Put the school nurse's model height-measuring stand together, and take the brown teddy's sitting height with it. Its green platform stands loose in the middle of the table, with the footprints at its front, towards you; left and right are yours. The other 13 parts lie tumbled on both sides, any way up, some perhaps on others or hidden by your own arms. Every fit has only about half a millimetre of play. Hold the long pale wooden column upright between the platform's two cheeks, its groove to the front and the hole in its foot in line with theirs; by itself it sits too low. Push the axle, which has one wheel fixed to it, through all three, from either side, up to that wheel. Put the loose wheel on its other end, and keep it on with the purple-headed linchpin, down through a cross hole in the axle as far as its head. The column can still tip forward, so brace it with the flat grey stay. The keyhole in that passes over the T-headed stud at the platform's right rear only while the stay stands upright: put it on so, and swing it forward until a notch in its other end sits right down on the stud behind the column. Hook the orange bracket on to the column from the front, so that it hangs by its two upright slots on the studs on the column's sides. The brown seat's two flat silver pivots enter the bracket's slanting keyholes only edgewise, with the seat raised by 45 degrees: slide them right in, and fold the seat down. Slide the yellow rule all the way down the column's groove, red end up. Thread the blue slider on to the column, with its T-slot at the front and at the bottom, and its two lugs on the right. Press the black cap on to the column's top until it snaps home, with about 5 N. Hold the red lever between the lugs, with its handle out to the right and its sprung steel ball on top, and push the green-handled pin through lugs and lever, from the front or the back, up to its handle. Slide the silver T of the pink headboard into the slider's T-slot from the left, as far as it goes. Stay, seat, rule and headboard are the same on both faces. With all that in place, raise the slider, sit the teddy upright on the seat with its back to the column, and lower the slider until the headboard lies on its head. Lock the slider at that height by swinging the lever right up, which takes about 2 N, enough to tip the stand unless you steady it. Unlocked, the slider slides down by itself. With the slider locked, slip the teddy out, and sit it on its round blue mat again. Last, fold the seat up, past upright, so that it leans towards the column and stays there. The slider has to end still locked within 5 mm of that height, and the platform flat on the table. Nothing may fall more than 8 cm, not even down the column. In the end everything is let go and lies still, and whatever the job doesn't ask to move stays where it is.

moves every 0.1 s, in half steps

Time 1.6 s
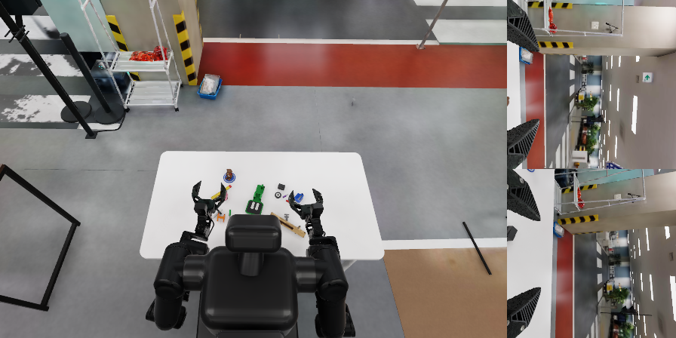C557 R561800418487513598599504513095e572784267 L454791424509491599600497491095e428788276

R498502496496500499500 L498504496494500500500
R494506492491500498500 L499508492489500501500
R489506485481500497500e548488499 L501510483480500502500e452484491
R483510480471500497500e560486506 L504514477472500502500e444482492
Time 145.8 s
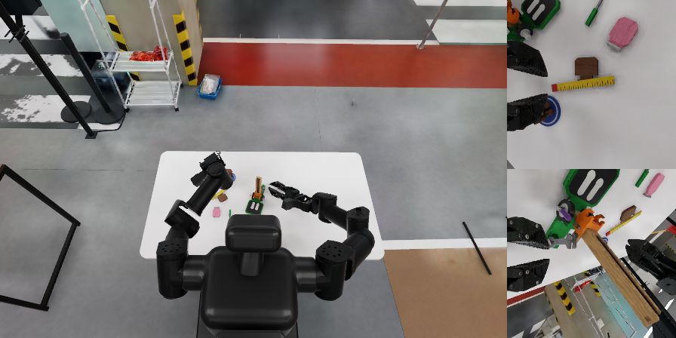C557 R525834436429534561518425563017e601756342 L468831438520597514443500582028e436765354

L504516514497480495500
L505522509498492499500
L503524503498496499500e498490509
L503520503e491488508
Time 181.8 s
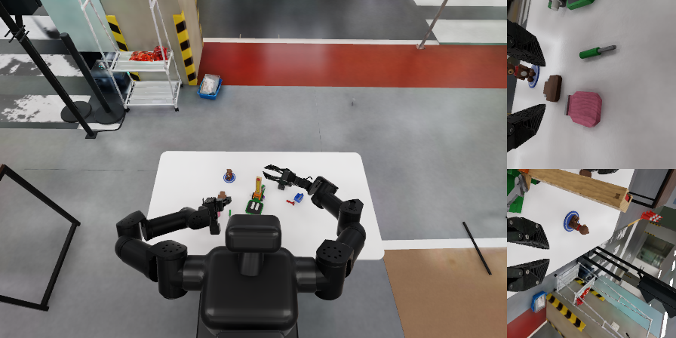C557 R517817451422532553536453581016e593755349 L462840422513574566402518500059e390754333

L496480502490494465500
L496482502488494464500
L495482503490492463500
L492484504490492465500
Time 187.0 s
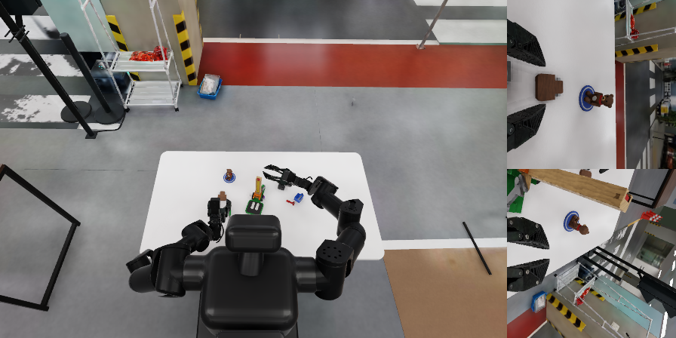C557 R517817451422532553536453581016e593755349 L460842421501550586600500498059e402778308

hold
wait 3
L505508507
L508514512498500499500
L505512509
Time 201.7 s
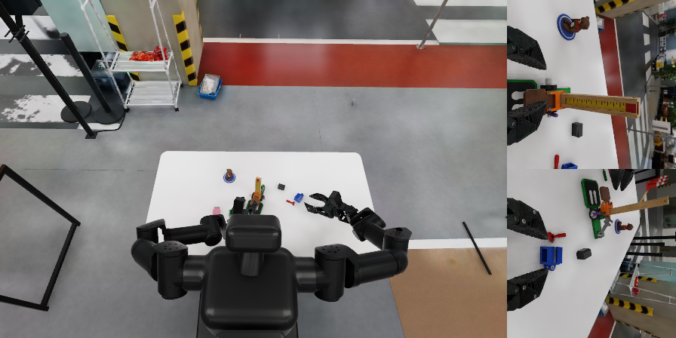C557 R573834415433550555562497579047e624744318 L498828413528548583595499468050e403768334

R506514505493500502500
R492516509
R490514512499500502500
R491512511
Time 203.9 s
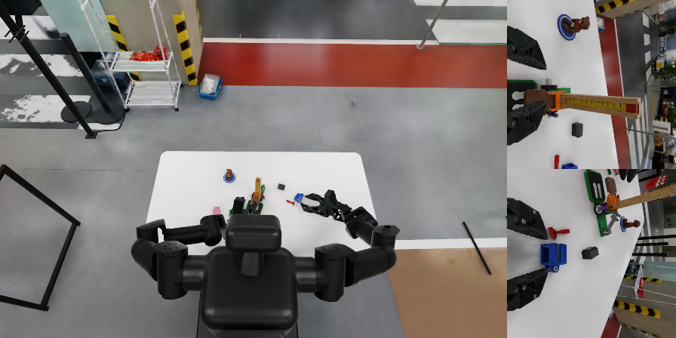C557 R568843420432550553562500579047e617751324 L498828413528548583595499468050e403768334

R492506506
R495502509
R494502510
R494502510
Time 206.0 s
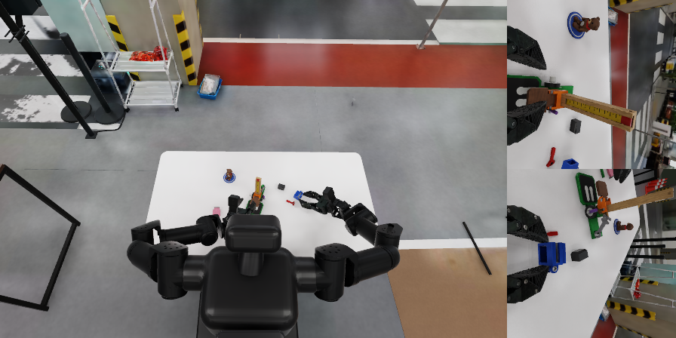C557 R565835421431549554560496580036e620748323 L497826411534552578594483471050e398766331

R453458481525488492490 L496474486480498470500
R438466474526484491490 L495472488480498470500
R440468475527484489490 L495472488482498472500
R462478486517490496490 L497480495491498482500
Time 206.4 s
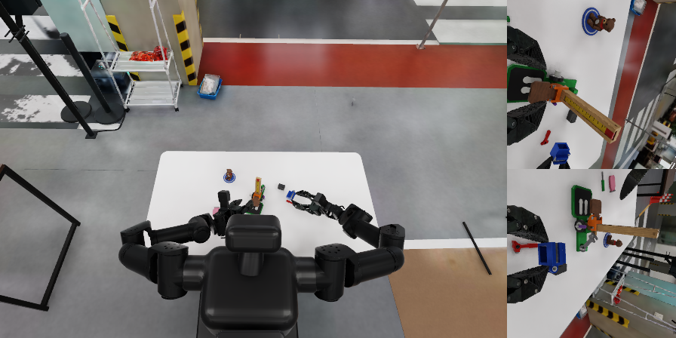C557 R554829417429544555551477583036e622745321 L496822409543555572589462476050e392762328

R462474489517490496490 L498482493490498481500
R451468490526486491490 L499480486482498475500
R458472491519488495490 L495482493489498483500
R459474489519490495490 L498480493490498481500
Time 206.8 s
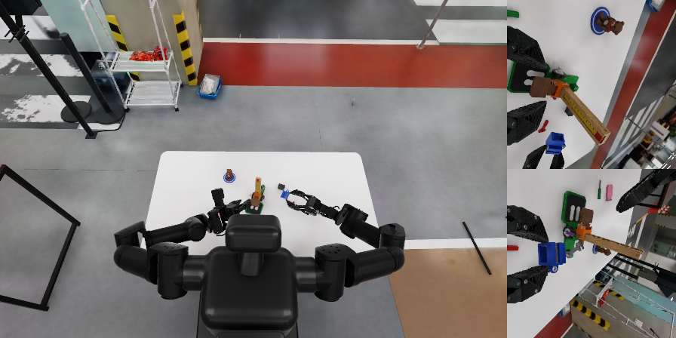C557 R546824415427539556543463582036e622745321 L495819407550555567583447482050e389759326

R448470485526486491490 L500480487482498475500
R456474487517490496490 L495484493490498484500
R462476492518492494490e501506493 L497480495491500482500
R451472487526486491490e500506494 L500480487484500476500
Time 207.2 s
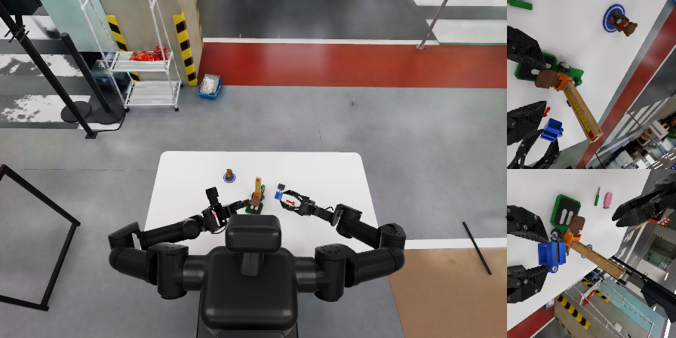C557 R536819412424535555532447579036e622745321 L494816405557554562574433490050e386757323

R457470492518490497490 L495484493489498483500
R455472491519490495490 L498482490489498483500e489494483
R445466488528486492490 L499478486482498475500
R455472491518490494490 L497482495489498483500
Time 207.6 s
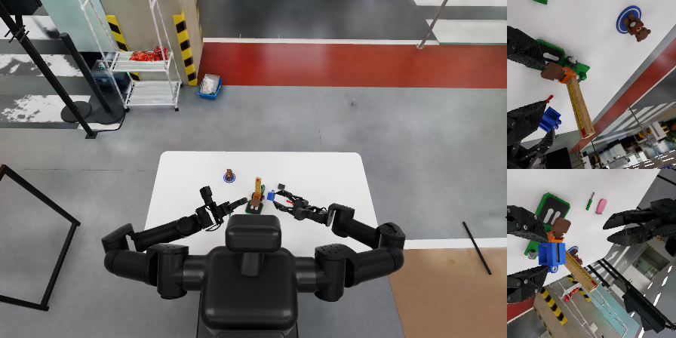C557 R527814409421530553523434572036e622746321 L493813403564552557563423499050e383754320

R457472492518490494490 L495484493490498484500
R448466488528486492490 L499478486483500473500
R458472491519490495490 L496486492489500483500
R457472490519490495490 L493488496490498484500
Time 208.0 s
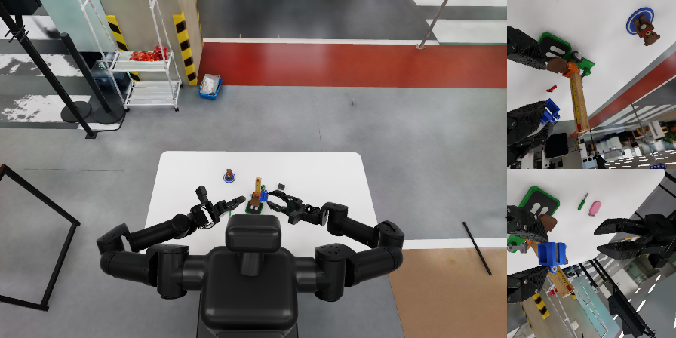C557 R519810407418527551515425564036e621746322 L493810402569548554553416506050e381751319

R448468488528486492490 L496480489484498476500
R455472488518490497490 L492488494489498485500
R458474491517490496490 L494486495489498483500
R451472487525488492490 L495482488482498475500
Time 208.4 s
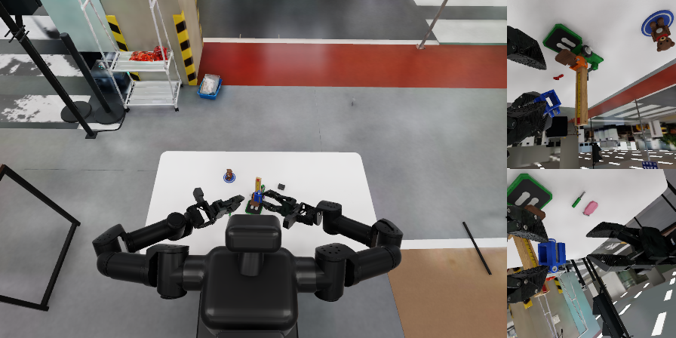C557 R512806405416524549506416553036e620746324 L493807400576542550540410515050e379749317

R459474489517490496490e493510502 L491490495489498485500
R475484492508494499490 L494488495489498483500
R483488496510496498490 L496480489483498473500
R485490496506498500490 L488480490481498473500
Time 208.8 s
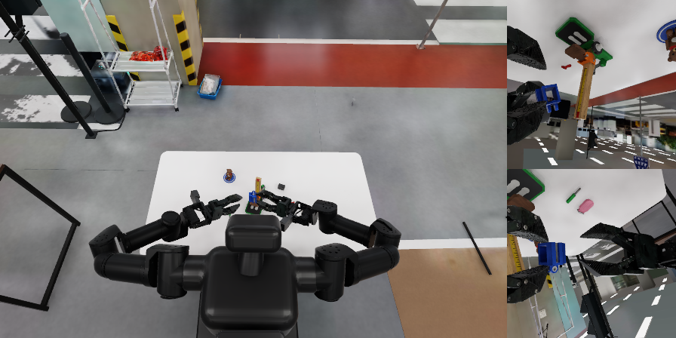C557 R505802403414522546500410544036e619748324 L491803397582533546522407528050e377747316

R493492499 L491480489479498472500
R497496503 L492480491481496473500
R499496502 L492484491482496475500
R500496503 L504490498489498483500
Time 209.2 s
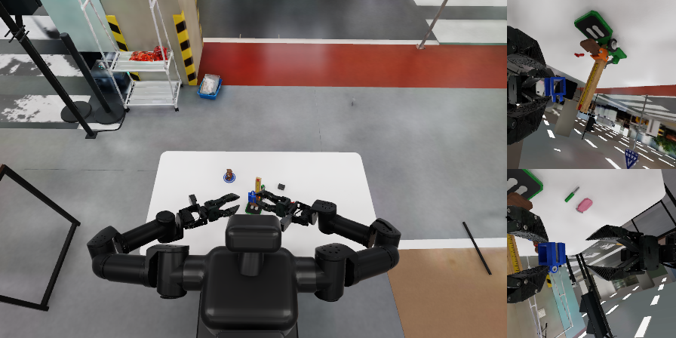C557 R504802403414522546501410544036e619748325 L490799396586524545504409541050e377746315

L513500506495500493500
L519498505497500495500
L513498506
L513500506
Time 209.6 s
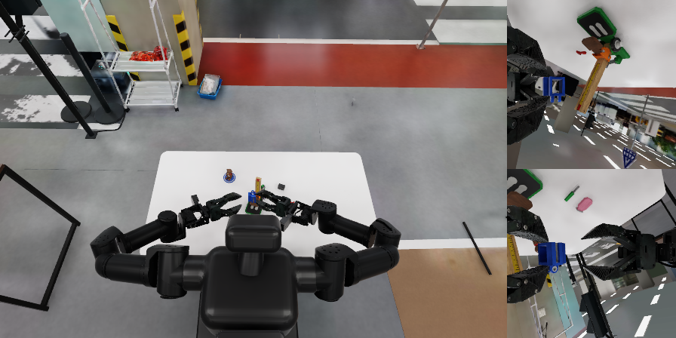C557 R504801403414522546501410544036e619748325 L492799397587522544501410543050e378749316

L515502507e510520501
L515502507e512522502
L509500505
L504500501
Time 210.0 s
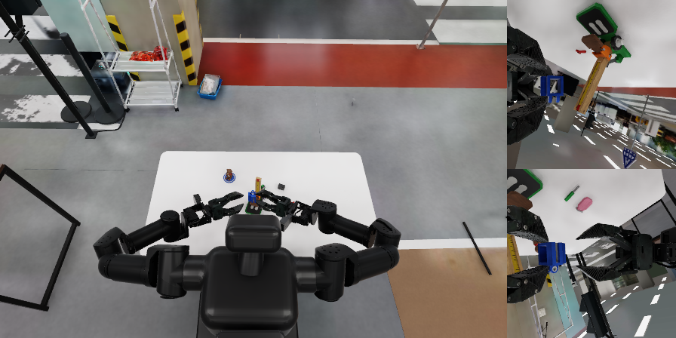C557 R504801403414522546501410544036e619748325 L494799398587522544500410543050e380752316

hold
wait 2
L507500504500500497500
L515502507
L519500508498498496500
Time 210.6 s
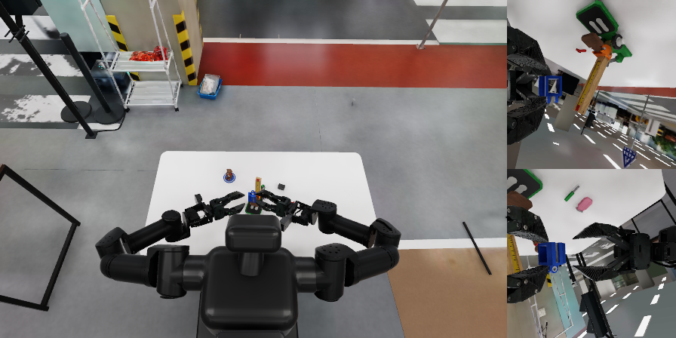C557 R504801403414522546501410544036e619748325 L496799399587521545499410544050e381753317

L518500510498498496500
L512500505
L509502505
L510502506
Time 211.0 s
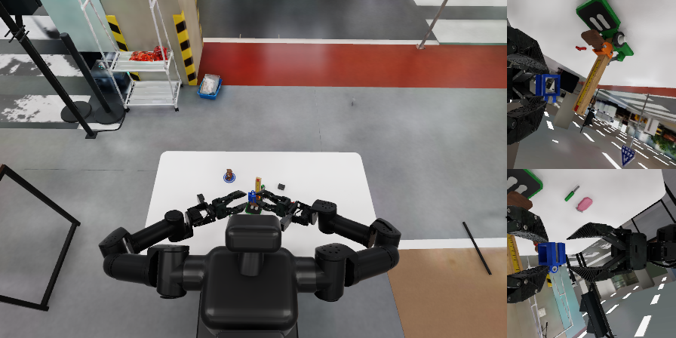C557 R504801403414522546501410544036e619748325 L499800400587520545497410544050e383755318

L515502507
L515502507
L512502505
L506502502
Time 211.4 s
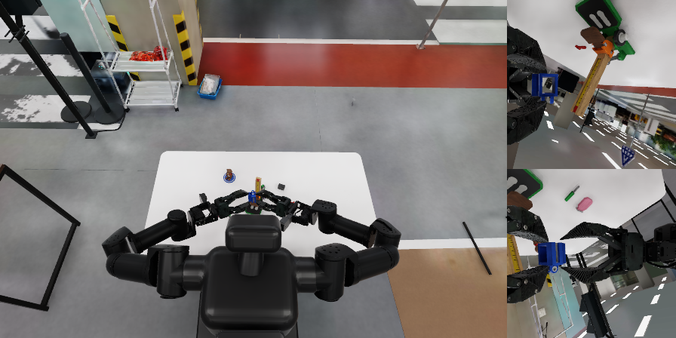C557 R504801403414522546501410544036e619748325 L501800401587520545497410544050e384757319

Le504510495
Le504508495
hold
hold
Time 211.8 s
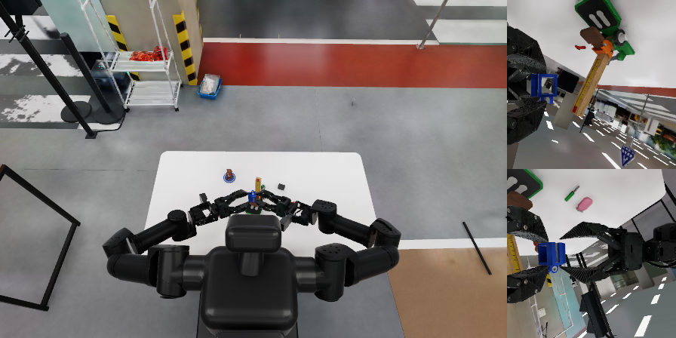C557 R504801403414522546501410544036e619748325 L501801401587520545497410544050e385758318

hold
L501498498500500500460
L500498500500500500460
L500498500501500498460
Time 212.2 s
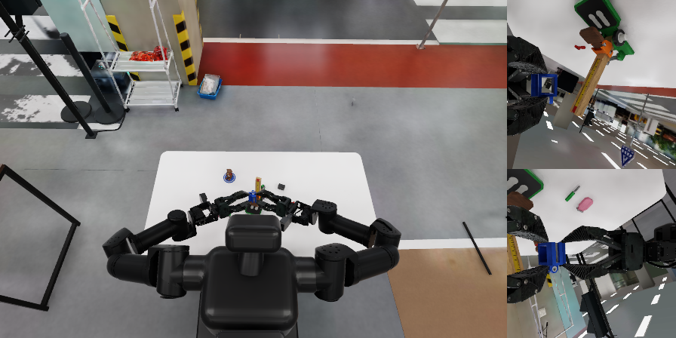C557 R505801403414522546501410544036e619748324 L501800401587520545497410544036e385758318

L501500498500500497464
L501500498498500499464
L501500498500500500464
hold
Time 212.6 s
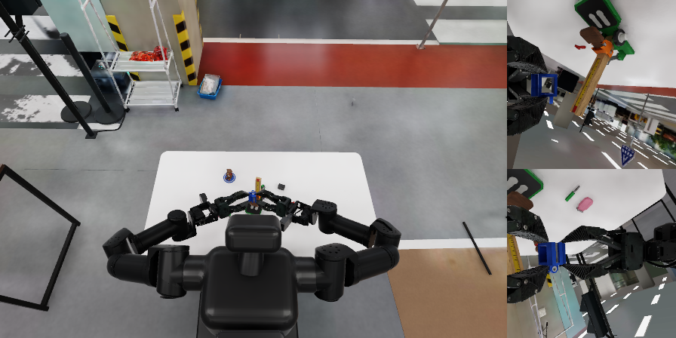C557 R505801403414522546501410544036e619748324 L501800401587519545497410544036e385758318

hold
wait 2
R498500499500500500514
R498500499500500500513
R498500499500500500512
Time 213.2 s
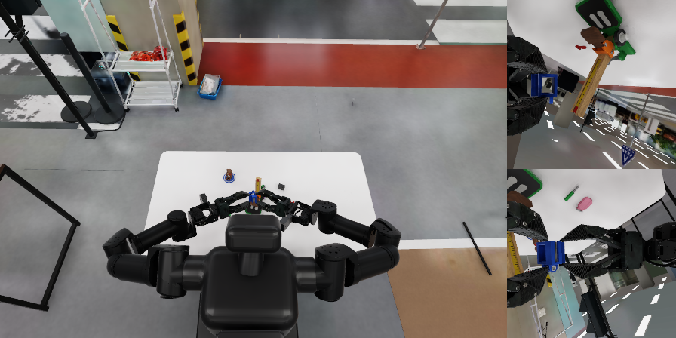C557 R504801403414521546501410544044e619748324 L501801401587519545497410544036e385758318

R500502500500500500505
hold
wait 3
R514500493
R523498488
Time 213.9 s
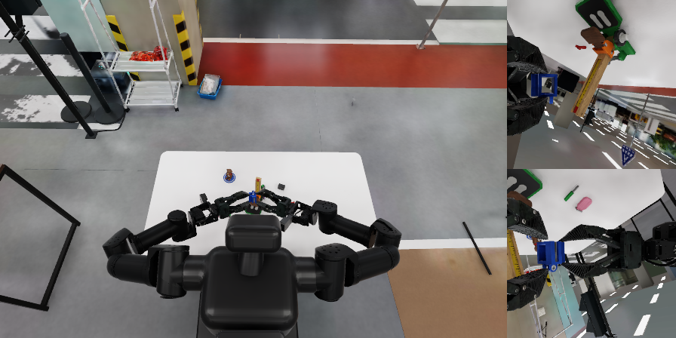C557 R506801402414521546501410544047e620747324 L501801401587519545497410544036e385758318

R527500489
R520498488
R516498490
R515498492
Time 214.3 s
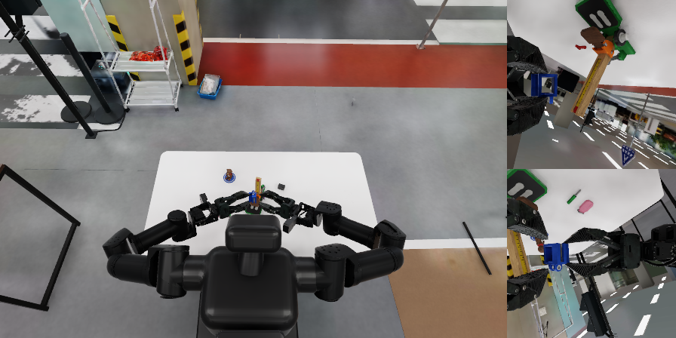C557 R509800401414521546501410544047e622745322 L501800401587519545497410544036e385758318

R516498493
R515498492
R508496496
R501496498
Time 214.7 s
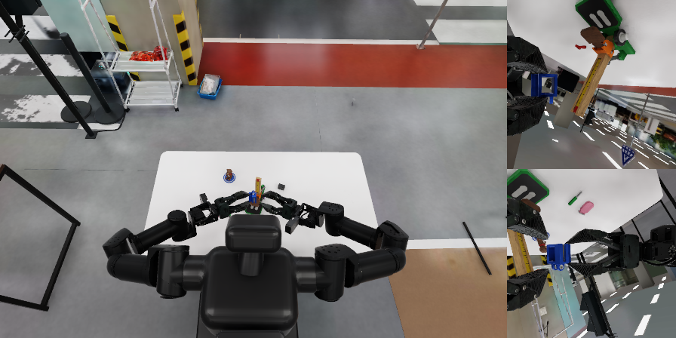C557 R511800400414521546501410544047e623744321 L501800401587519545497410544036e385758318

hold
hold
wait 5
R503508503500504500500 L500488503500502503490
R507516504500510500500 L500474506502502507490
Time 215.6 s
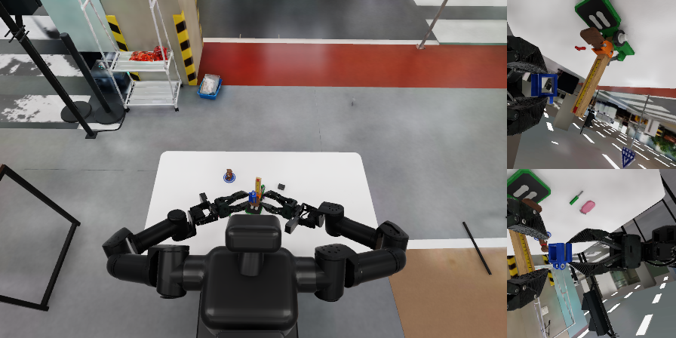C557 R512800401415521548502410543047e623744320 L501800401587521545499410544036e384757318

R512526507499520502500 L502446510507506514490
R515534510497526503500 L506428508509510521490
R507526501496516502500 L506444508508506512490
R502526501496518502500 L508442506509506511490
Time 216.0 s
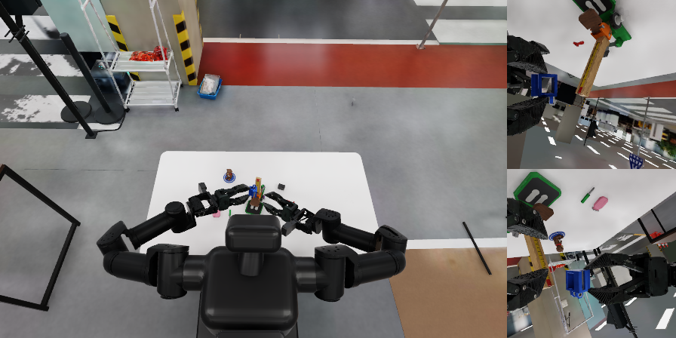C557 R515805404424521561509410543047e623746318 L501790403586529542512409540036e382753321

R508530515497528503500 L506440505509508521490
R500526503497518503500 L506440508510506513490e499492510
R500530503497520503500 L510456506508506515490e507502514
R513536516497530503500 L512468505508510522490
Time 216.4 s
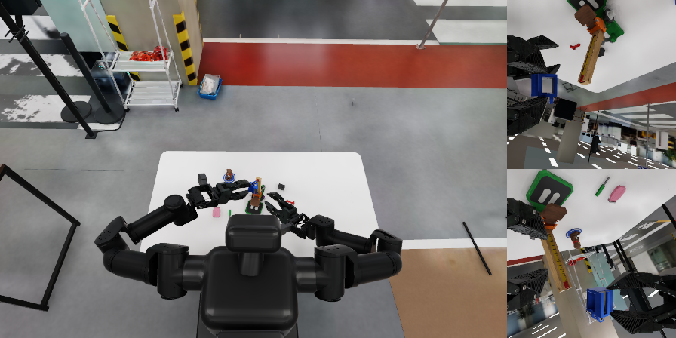C557 R519811408436521574518411541047e620751317 L502782405583540539527410534036e382751324

R508540515495534503500 L515468510513512524490
R510534519497534503500 L511486512515510523490
R509532521499534504500 L512498507512512523490
R512538520496534505500 L508500509511512525490
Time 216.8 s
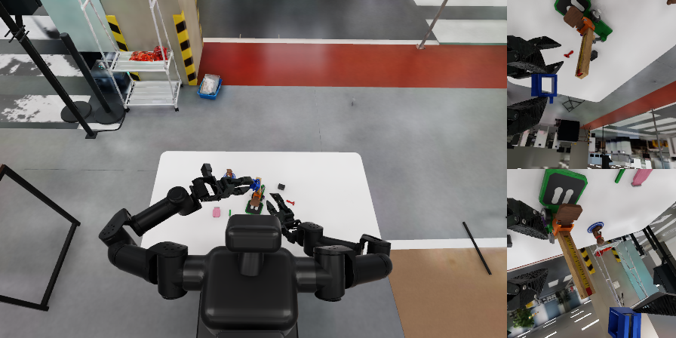C557 R523818413457522588530412536047e614761317 L504780407578551537545414524036e385750330

R512540520496534505500 L507496514512510526490
R512538523497534503500e442564488 L508498512512510526490
R510536522497534503500e439562485 L511498512511510525490
R512534520499534504500 L510498513512510526490
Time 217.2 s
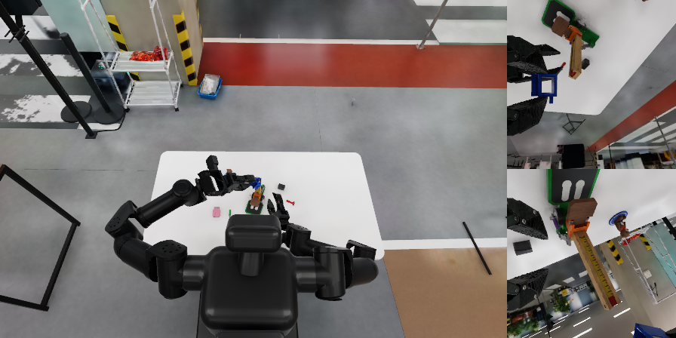C557 R527825418479522595539413529047e604771316 L505780410569563537563423513036e389749338

R505526512497522503500 L508496512512512526490
R502518507499514502500 L508498512511512525490
R502506504500508500500 L507498514511510525490
R497504500 L508500512511510527490
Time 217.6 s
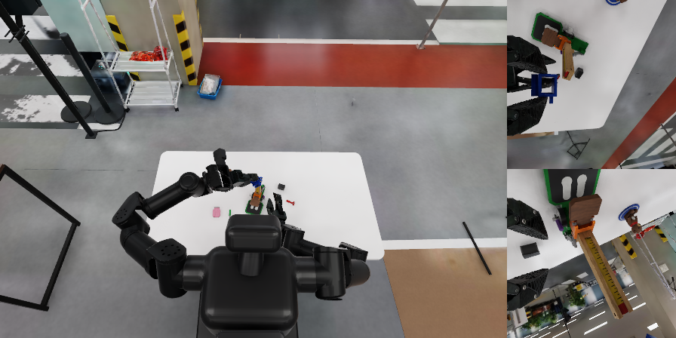C557 R528828419488523597542413526047e598776315 L505780412559572537577436502036e395747345

L510498513511512527490
L510498513512512526490
R496502499 L507498514512510526490e535492532
R496502499 L508500512511510525490e538492532
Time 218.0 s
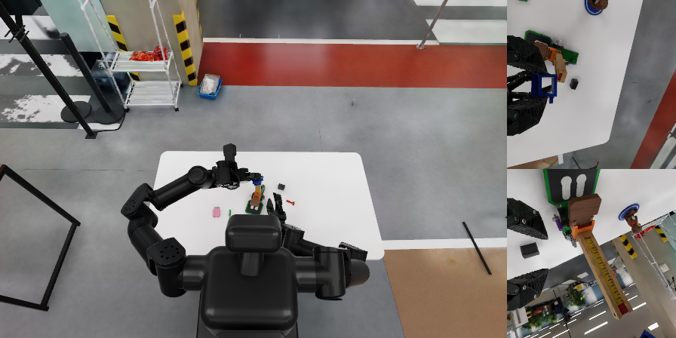C557 R528828419488523597542413526047e598776315 L507780415547579539588453491036e402744353

L511498512511510525490
L507500514511510527490
L508500512511512527490
L507500514512510526490
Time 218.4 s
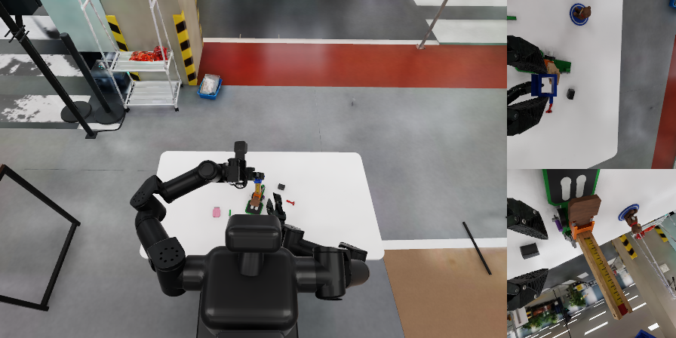C557 R527828419488523597542413526047e597776315 L508780418534584543594471482036e409740359

L507500514512510526490
L507502511509512526490e532452530
L505500512509510526490e531444529
L503498513511510527490
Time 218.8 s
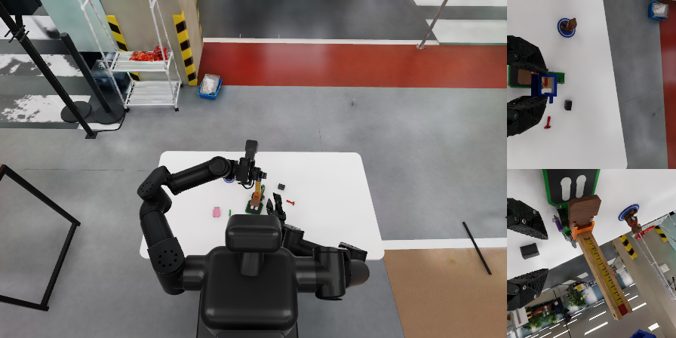C557 R527828419488523597542413526047e597776315 L509780420521586547596491473036e416732365

L505508507507508519490
L503514505504504511490
L499518504504502508490e505474507
L500518503e499472504
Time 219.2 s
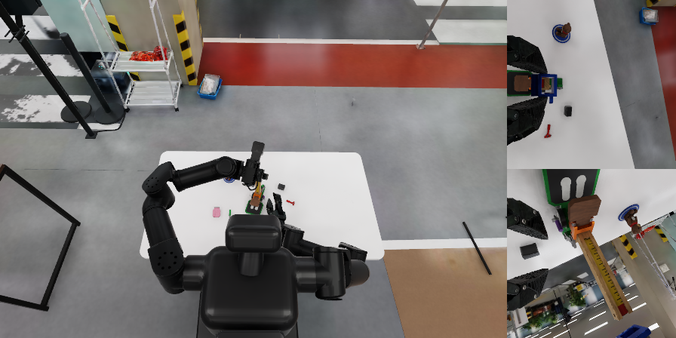C557 R527828419488523597542413526047e597776315 L510782421516585550596499471036e419729367

L497516500
L497518497
L500512497
L500508497e497486500
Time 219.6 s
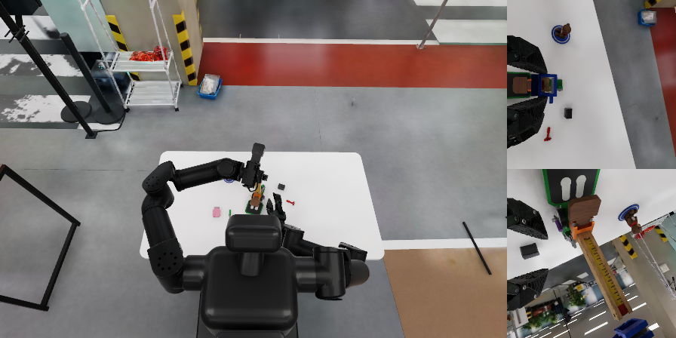C557 R527828419488523597542413526047e597776315 L509784422515585550596500470036e419727367

L500504497e497486500
hold
L500502497
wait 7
L498506499
L498512499498500499490
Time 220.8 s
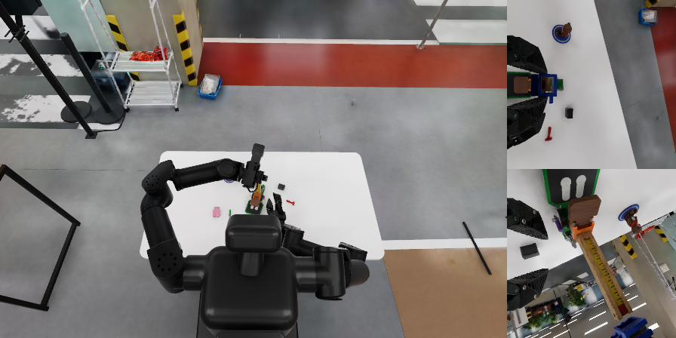C557 R527828419488523597542413526047e597776315 L509785421516585550595500470036e419726367

L498516499
L499510502
L499504502e499492502
Le499490502
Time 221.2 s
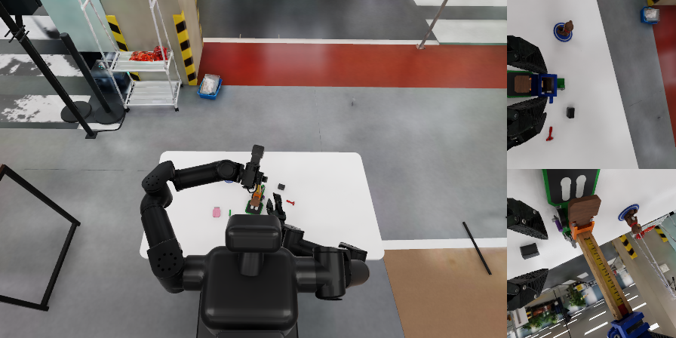C557 R527828419488523597542413526047e597776315 L509787421516586549595499470036e419726367

hold
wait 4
L500502503
L500502503500498500490
L500504503
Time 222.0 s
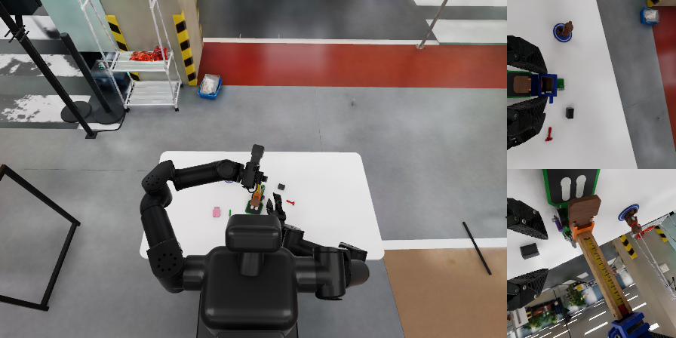C557 R527828419488523597542413526047e597776315 L509787421516585549596499471036e419725367

L500506500
L499506502e499488502
L499504502e499488502
hold
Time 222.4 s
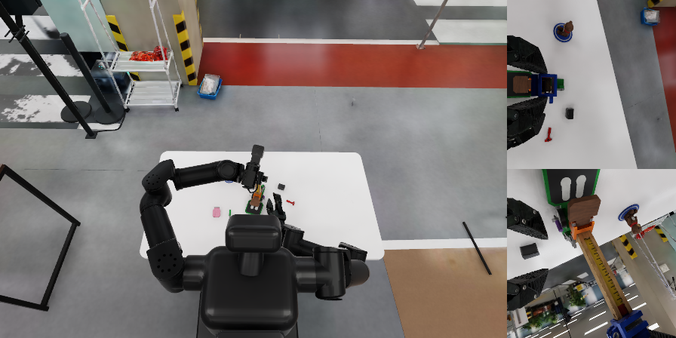C557 R527828419488523597542413526047e597776315 L509788421516586549596499471036e419724367

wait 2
L500502500
L500504500
L500506500e499486502
L500510500e499488502
L499512502
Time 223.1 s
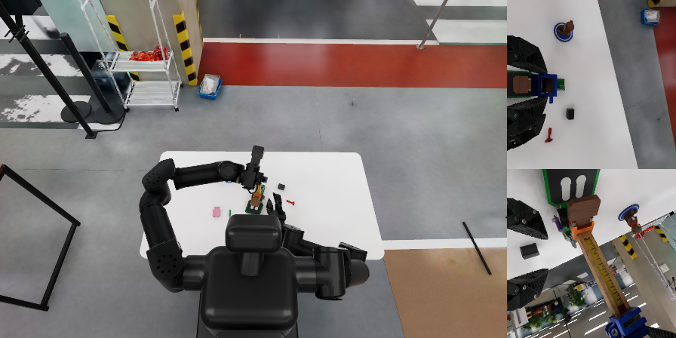C557 R527828419488523597542413526047e597776315 L509789421516586549596499471036e419723367

L500512500
L500508500
hold
hold
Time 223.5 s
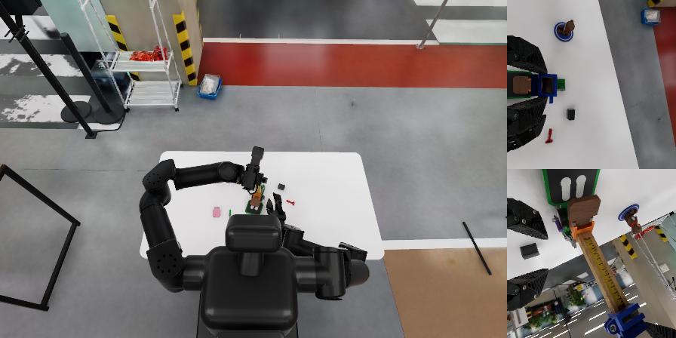C557 R527828419488523597542413526047e597776315 L509790421516586549596499471036e419723367

hold
L500506500
L501510498
L501514498
L501514498
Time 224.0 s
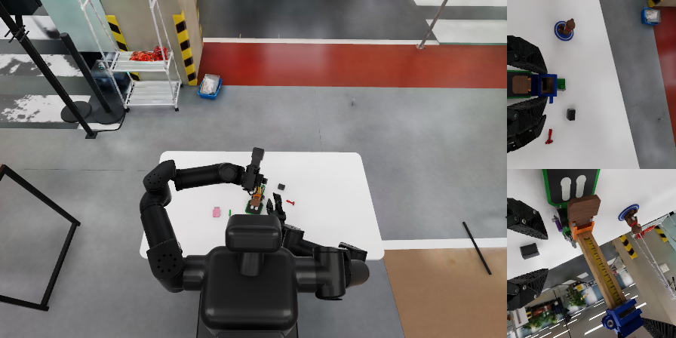C557 R527828419488523597542413526047e597776315 L509792421516585550596499471036e419724367

L500512500
L499514502
L499516502
L500514500
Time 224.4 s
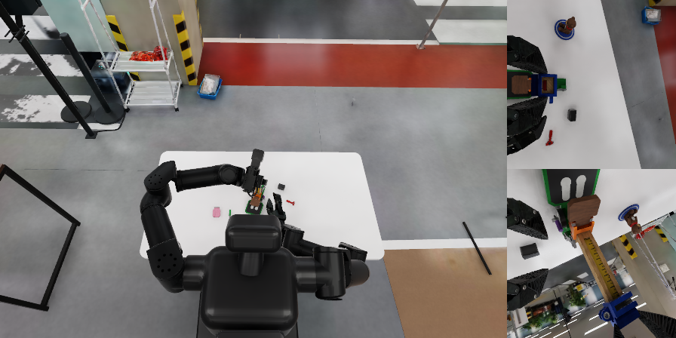C557 R527828419488523597542413526047e597776315 L509795421516585550596499471036e419725367

L500512500
L500514500
L499514502
L499514502
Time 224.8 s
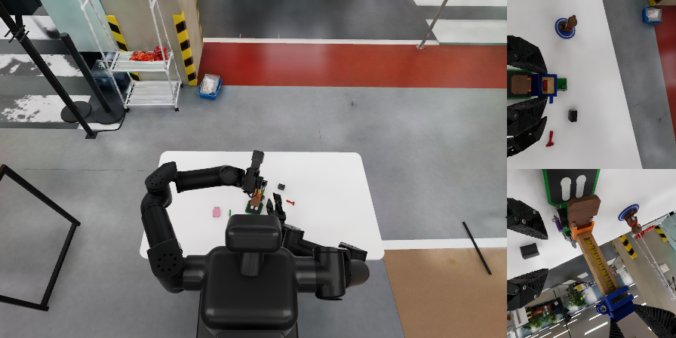C557 R527828419488523597542413526047e597776315 L509797421516585550596499471036e419727367

L499516502
L500514500
L500514500
L500514500
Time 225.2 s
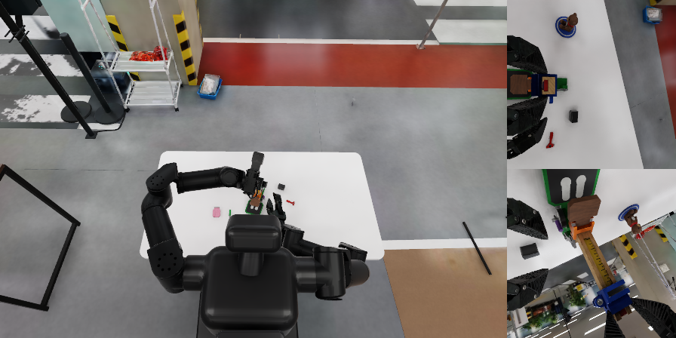C557 R527828419488523597542413526047e597776315 L509800421516585550596499471036e419728367

L499514502
L500514500
L500516500
L500514500
